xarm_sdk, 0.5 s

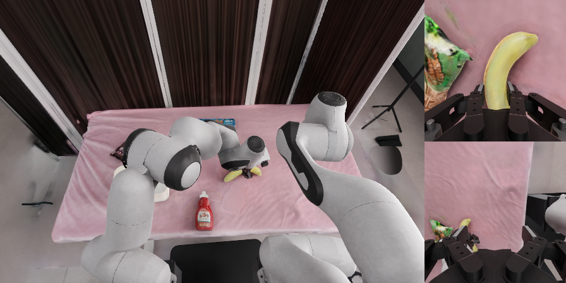R 310 -312 307, -2 1 -100, -100 2 2, 85. L 453 -151 24, 21 5 -98, -95 -22 -22, 31. Camera -124 1 1102, 57 -1 -82, -5 -100 -2
right.set_servo_cartesian([310.3, -312.2, 306.6, 178.9, 0.6, -91.3])
right.set_gripper_position(849)
left.set_servo_cartesian([453.1, -151.2, 23.7, -167.4, 0.0, -76.7])
left.set_gripper_position(312)

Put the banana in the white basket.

right.set_servo_cartesian([310.4, -312.2, 306.6, 178.9, 0.6, -91.3])
left.set_servo_cartesian([445.5, -101.2, 95.9, -167.8, 0.1, -76.6])
left.set_gripper_position(1)
